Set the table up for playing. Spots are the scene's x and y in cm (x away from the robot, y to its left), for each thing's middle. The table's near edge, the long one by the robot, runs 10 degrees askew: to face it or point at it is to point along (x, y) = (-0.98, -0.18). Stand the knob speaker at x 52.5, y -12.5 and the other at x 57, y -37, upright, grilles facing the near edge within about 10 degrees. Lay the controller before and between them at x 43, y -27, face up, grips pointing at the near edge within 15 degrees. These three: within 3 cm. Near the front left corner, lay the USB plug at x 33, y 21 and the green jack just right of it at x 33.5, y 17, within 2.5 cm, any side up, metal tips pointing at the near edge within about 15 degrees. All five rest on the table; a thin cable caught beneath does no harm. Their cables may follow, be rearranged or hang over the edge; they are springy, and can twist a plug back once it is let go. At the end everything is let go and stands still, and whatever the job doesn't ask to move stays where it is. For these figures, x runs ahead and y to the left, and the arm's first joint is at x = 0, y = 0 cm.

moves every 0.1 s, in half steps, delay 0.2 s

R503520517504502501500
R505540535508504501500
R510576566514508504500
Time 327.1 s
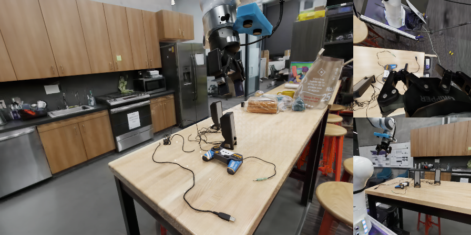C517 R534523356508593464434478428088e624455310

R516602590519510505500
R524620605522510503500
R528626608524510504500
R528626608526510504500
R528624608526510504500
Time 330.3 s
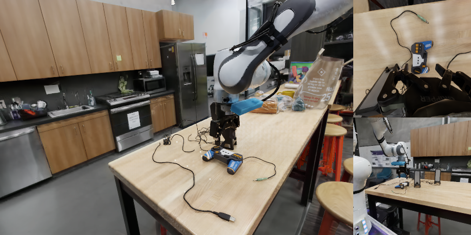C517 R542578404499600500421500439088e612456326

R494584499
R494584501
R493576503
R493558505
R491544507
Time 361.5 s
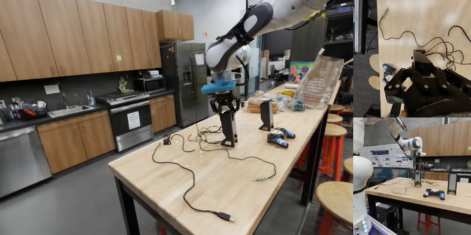C517 R556566438512599492418514556051e604462342

R613498500503532505490
R576504522503528505490
R539514534503522505490
R508526526503512505490
R489534519503506505490
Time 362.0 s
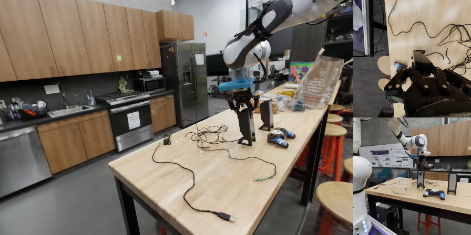C517 R576565438511599490428515567051e610460339

R483534516503504505490
R484532512501502504490
R484526510501502506538
R485518508501502506538
R485514508503502507538
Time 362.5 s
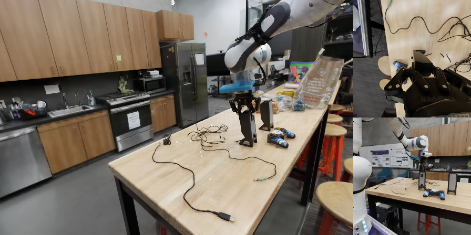C517 R577568440512599490429516569051e610460341

R485514506503502507530
R487514506501502506522
R487514504501502506513
R490514502
R493514503
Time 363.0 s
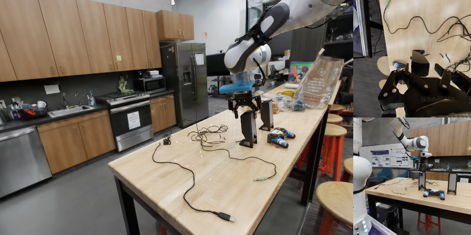C517 R575568440510599491430514570089e610461341

R498512500
R500508498
hold
hold
hold
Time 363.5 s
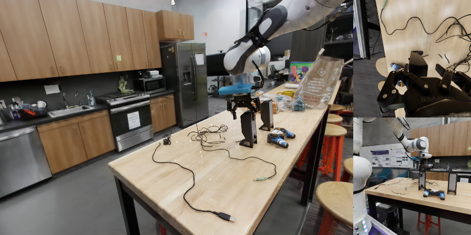C517 R575570441509599491430513570089e609461342

hold
hold
hold
hold
hold
hold
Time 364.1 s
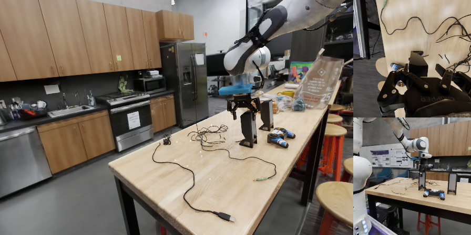C517 R575570441509599491430513570089e609461342

hold
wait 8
R501476496
R499452496
R480448458502512500492
R464450421502522502492
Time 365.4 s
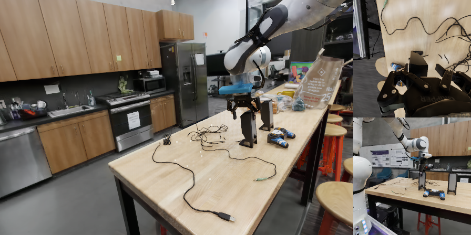C517 R574569440508599491429512570089e610460340

R447484384504534503485
R441516361504538501492
R447542350506542501485
R456556351508544501492
R472560354510544502485
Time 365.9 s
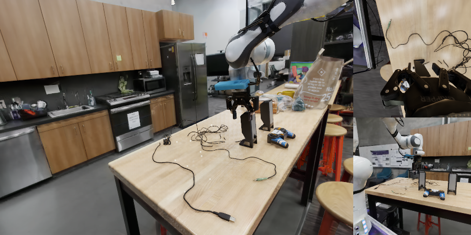C517 R565566423505600491441510580071e616457330

R484558354510544502492
R499556354512544502485
R507552353512544502492
R515550355512544502486
R518548357514542502493
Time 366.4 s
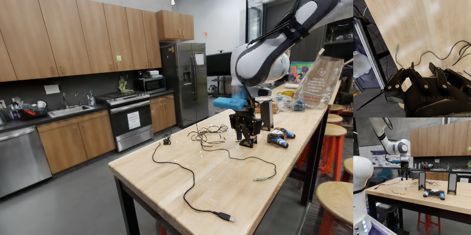C517 R560579396502600493463507593047e623455318

R519538381512538502489
R515528401512532502500
R509512441508524503500
R502500472506516503500
R497494493504510503500
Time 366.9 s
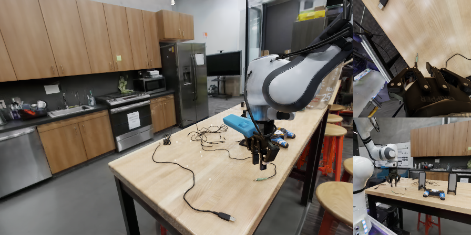C517 R563588373501600498481502598035e631455307

R491492503504508503500
R491492507504506501500
R491494507504506501500
R493494505
R495494505
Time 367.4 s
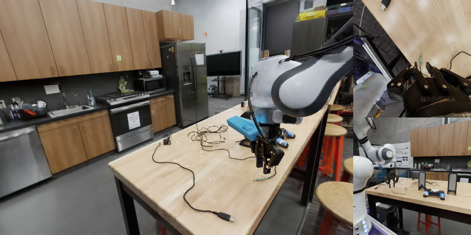C517 R564587372500600499485501599035e634456304

R497496506
R499496506
R499498506
R501498504
R501500504
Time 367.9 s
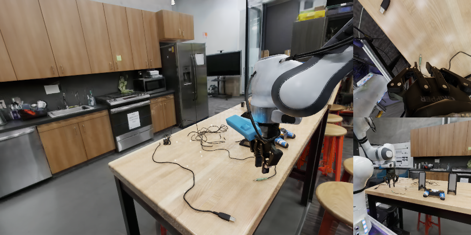C517 R563587372500600500486500599035e634456304

hold
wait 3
R502520502
R502540502
R502554502
R504564503
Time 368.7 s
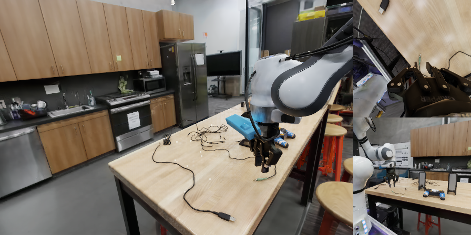C517 R563587372500600501486499599035e632456305

R504560501
R504550501
R502538500
R502530500
R502520500500498500465
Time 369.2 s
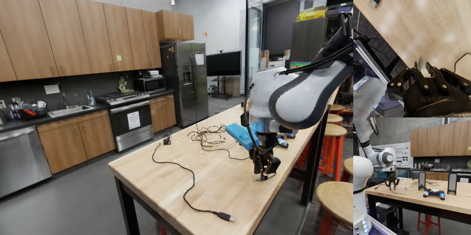C517 R563596373500600500487500599035e627455310

R504514501500498500465
R504510501500498500468
R502508500500498500477
R502508500500498500486
R502508500500498500494
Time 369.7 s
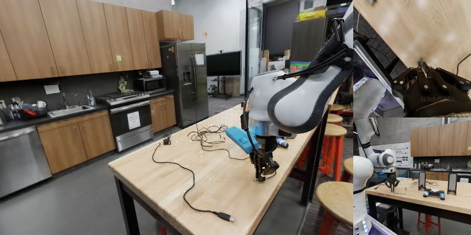C517 R563597373500600500487500599007e625455312

R502508500500498500494
R502508500500498500494
R502508498
R504508499
R504508499
R504508499
R504508499
R504508499
R504508499
R504508499
R504500499
R504492499
R504480499
R504468499
R504468499
R504468499
R504470499
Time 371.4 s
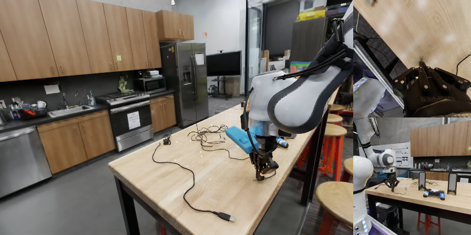C517 R563597373500600500486500599006e625455311

R504472499
R502476498
R502484498
R502494498
R502500498
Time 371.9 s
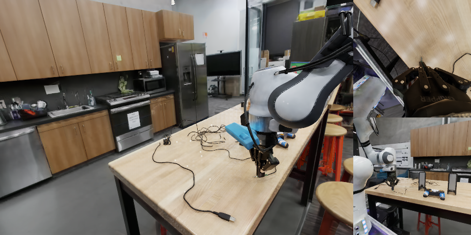C517 R563593373500600500486500599006e628455309

R500506498
R500506498
R500506498
R500506498
R500506498
R500506498
R500506500
R498504500
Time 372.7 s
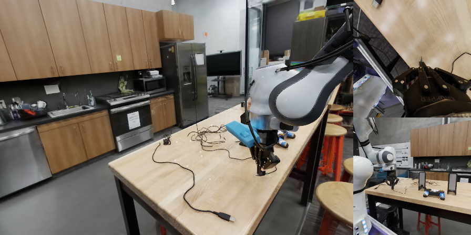C517 R563593373500600500486500599006e629455308

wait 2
R496500501
R496500501
R495500503
R519484509496502497494
R540466516491504494494
R577440526482508487494
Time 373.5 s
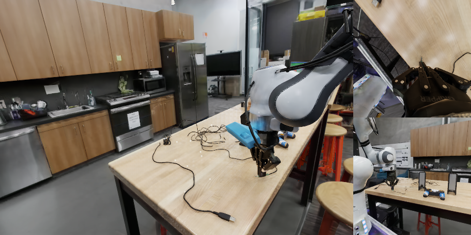C517 R564593373501600499486501599006e629455308

R602414536476510482494
R617396541473510480494
R627388542473510478494
R629388541473510478494
R632390539471512477494
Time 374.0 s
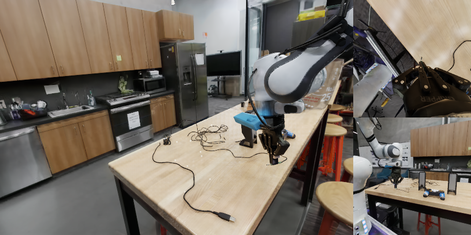C517 R580582379510598484493517598006e632455305

R632392539471512477494
R631394541470514475494
R631396543468514475494
R628398546466516474494
R628400548466516474494
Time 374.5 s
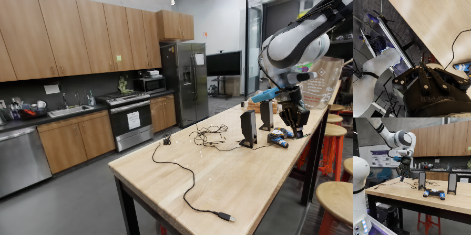C517 R604563385518592465505534594006e632456306

R628400550464518474494
R628400550464518474494
R627398552464518474494
R627396552464518474494
R625394554463520476494
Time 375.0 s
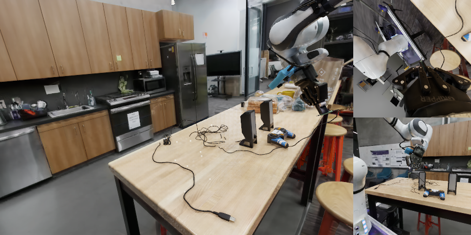C517 R628546392523581446520551584006e628455317

R592412543465498478494
R562428532467476481494
R489476506480446489494
R429514485490428496494
R388540464499418504494
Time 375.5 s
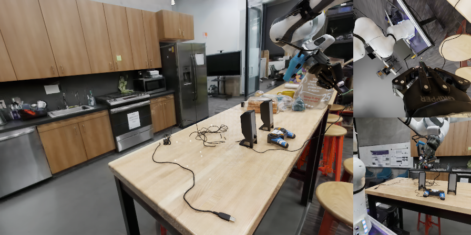C517 R644534399532567433522564574006e624456329

R379558449505412507494
R384562437508412511494
R393564435508412515494
R396566437507412517494
R398566439505412519494
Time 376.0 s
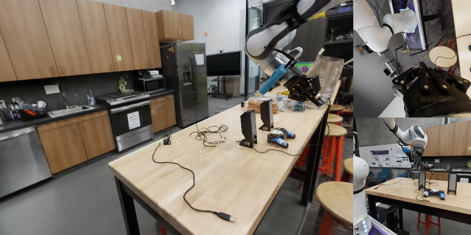C517 R618545393556569454478566572006e622455323

R398568443503414519494
R395568447501414518494
R392568451499416518494
R390568450498416516494
R386568452494416515494
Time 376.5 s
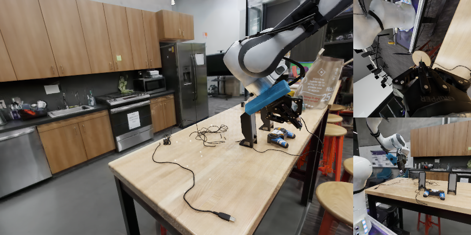C517 R595560383562577486436560548006e624455313

R384566451492416515494
R382568455490416513494
R379570457488418510494
R379572459487418508494
R377574460487418506494
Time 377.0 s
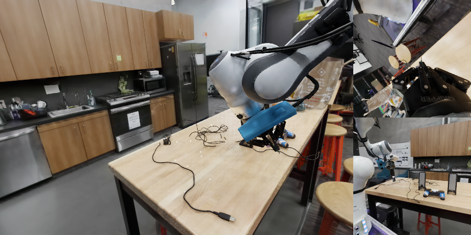C517 R571574373553584511416553503006e622455312

R378574463487422504494
R382572465488424502494
R401562472490438500494
R418550481492450499494
R442538493496466497494
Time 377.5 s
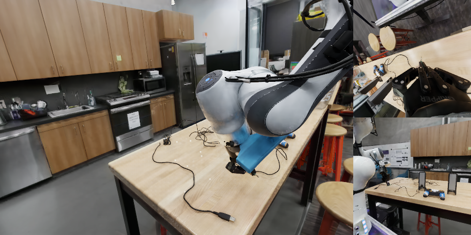C517 R549588365540588525422547458006e613455317

R460530500498478498494
R473522504502486498494
R481514505502492498494
R485506504504494501518
R487500504504496501518
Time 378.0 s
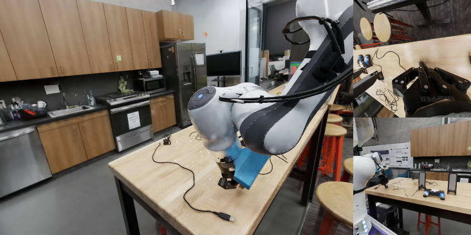C517 R543595363538589526429546446006e605457321

R489496504506496501517
R491494507506496501508
R491494507506496501500
R491494505506496501500
R491494503
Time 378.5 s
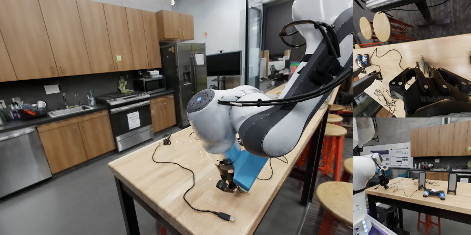C517 R543596363538589527430546446024e604457321

R494496501
R496498499
hold
hold
hold
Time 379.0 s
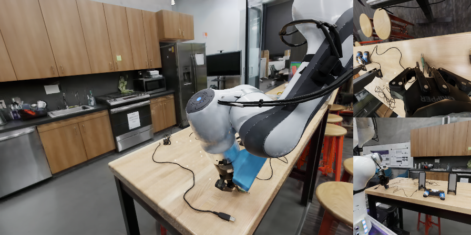C517 R542595364537588529431547445024e604457321

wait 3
R502488498
R502476498
R487462478491492509500
R475450456483484516500
R457450424471470528509
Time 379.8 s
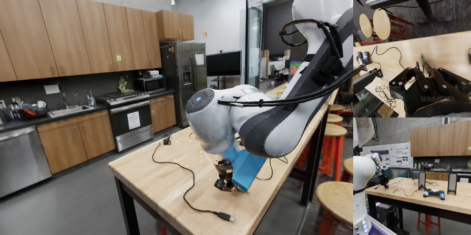C517 R541594364536589529430546446024e606457320

R445454400462460539509
R446464390457456542512
R450474391455454542500
R463480411462460535506
R470486431467466527500
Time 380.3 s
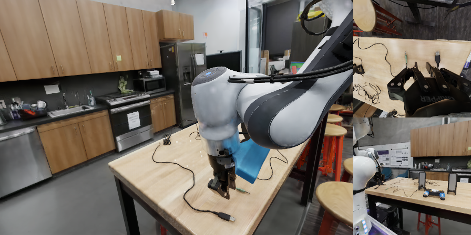C517 R528589346513598513437519425038e613455315

R486490459479478519500
R497492481486486512500
R505492495493492509500
R506492499495496507500
R507492497495496505500
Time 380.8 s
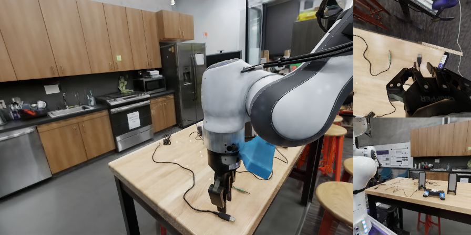C517 R523588338503600502446503416040e617455314

R507492497497498506500
R507492497497498506500
R506494499
R504496499
hold
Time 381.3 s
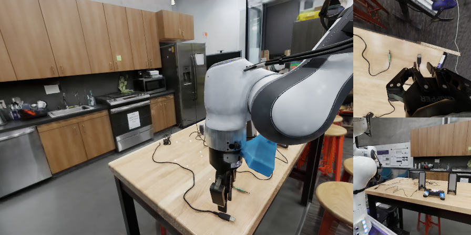C517 R524587338500600500447500415040e618455314

hold
hold
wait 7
R496522501
R493542503500498498500
R495554503
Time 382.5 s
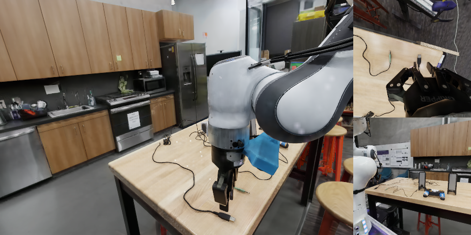C517 R524587338499600500448500415040e618455314

R497562504
R499552504
R499542504
R501530506
R501520506
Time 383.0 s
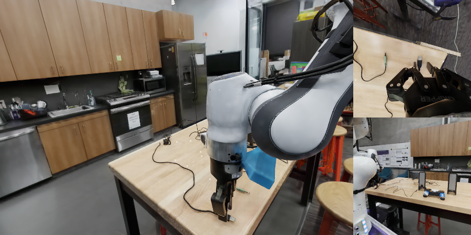C517 R524596337500600499447499415040e612455316

R501512506504496501460
R503506507504496501460
R503504507504496499463
R505502507502496498472
R505504507502498498481
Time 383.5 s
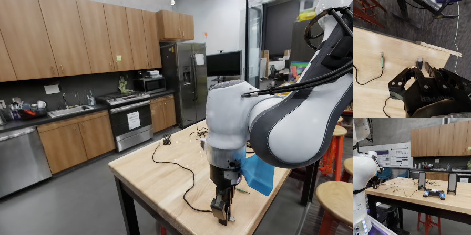C517 R523598337499600499448498415019e609456317

R505504507502498498486
R505504507502498498486
R505504507502498498486
R505504505
R504504503
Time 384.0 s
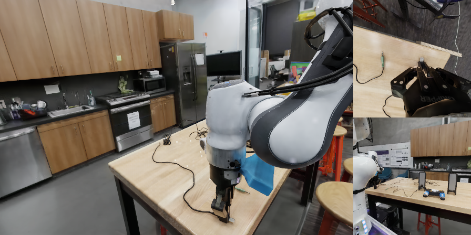C517 R523598338499600499449499414015e609456317

R504504503
R504504503
R504502501
R504502501
R504502501
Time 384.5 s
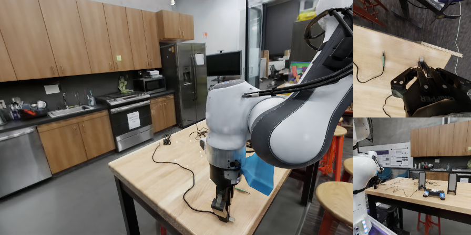C517 R523598338500600500449500414015e610456317

R504504501
R504496501
R504488501
R504474501
R504462501
R502464498
R499464496
R495466495
R495470493
R495470493
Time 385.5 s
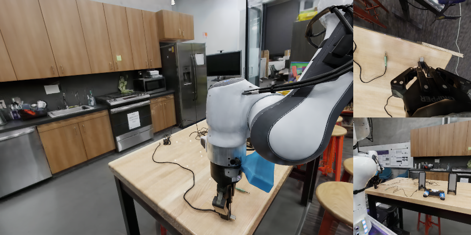C517 R524597339501600500448500414015e611456317

R495472493
R495474493
R495480493
R495488493
R497498493
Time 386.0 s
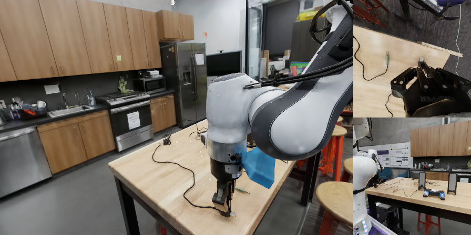C517 R524594339500600501449501414015e613455316

R497504493
R497506495
R498506498
R498506498
R498506500
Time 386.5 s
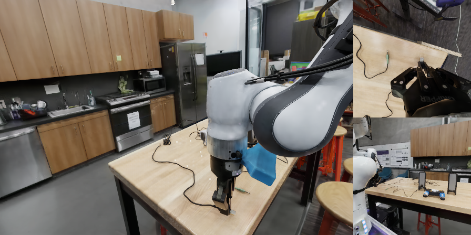C517 R524592338500600501449500414015e614455315

R498506500
R498506500
R498504502
R498502502
R495500503
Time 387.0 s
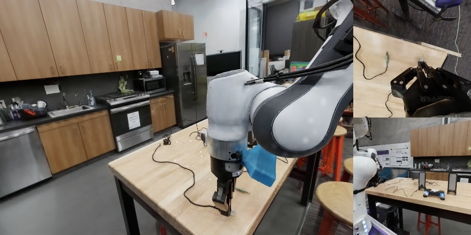C517 R524593338500600500449500414015e614455315

R496500501
hold
hold
hold
hold
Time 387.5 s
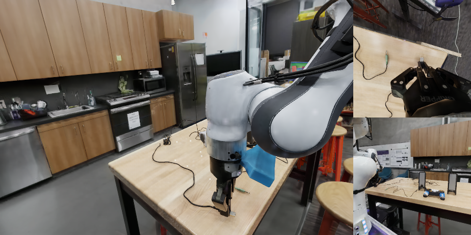C517 R524593338500600500449500414015e613455316

R513500518500514500490
R527500533500530500490
R546502554502550500490
R564504569502566500490
R567508565502564500490
R562508558504558503490
R547510538504542503490
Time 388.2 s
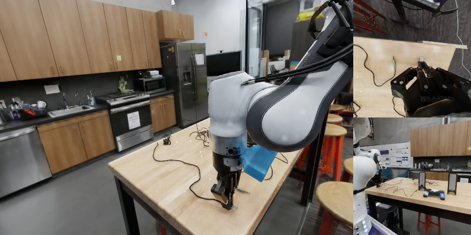C517 R529595347501600498429500430015e614455317

R535514522504530503490
R523512510504520503490
R518512503504514503490
R514510502504510503516
R512506502504508501516
